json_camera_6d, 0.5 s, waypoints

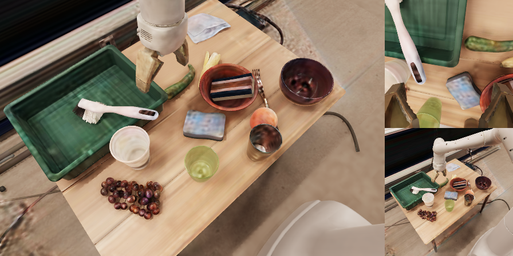R -66 -119 577, -4 60 80, 65 -59 48, 142. Camera 618, -1 -45 -89
{"arm": {"position": [-0.066, -0.119, 0.577], "rotation": [-0.755, -0.543, 0.367, 0.654, -0.587, 0.477], "gripper": 0.142}}

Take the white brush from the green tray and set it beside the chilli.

{"arm": {"position": [-0.136, -0.098, 0.576], "rotation": [-0.906, -0.360, 0.222, 0.423, -0.761, 0.491], "gripper": 0.076}}
